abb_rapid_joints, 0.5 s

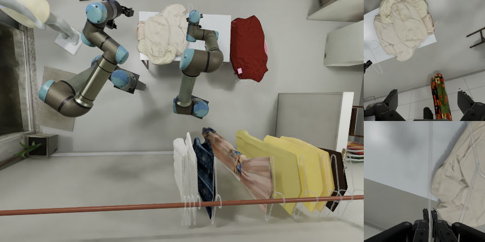R joints 103 -49 101 -163 -96 -22, 661 -34 313, 35 -1 -94, -53 82 -21, 6. L joints 72 -127 111 -104 -82 -14, 374 355 785, 51 -2 -86, 3 100 -1, 88. Camera 4 -11 1910, -10 -14 -99, 35 -93 9
T_ROB_R: MoveAbsJ [103.4,-48.7,100.9,-162.5,-95.8,-21.7], vmax, fine, tool0;
T_ROB_R: g_MoveTo 5.7;
T_ROB_L: MoveAbsJ [71.6,-127.5,111.3,-104.3,-82.4,-13.8], vmax, fine, tool0;
T_ROB_L: g_MoveTo 87.6;

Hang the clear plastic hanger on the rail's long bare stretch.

T_ROB_R: MoveAbsJ [99.0,-67.2,124.0,-191.1,-97.1,-36.5], vmax, fine, tool0;
T_ROB_R: g_MoveTo 0.0;
